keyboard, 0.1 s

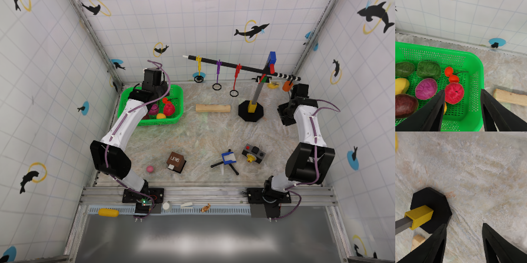R 397 778 521, 11 91 41, 28 36 -89, 37. L -204 663 629, -2 60 80, 98 -13 13, 36. Camera 945, -3 87 50, 100 4 0

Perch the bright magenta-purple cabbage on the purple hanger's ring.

R> x1 L> a7 f9 w1 k2
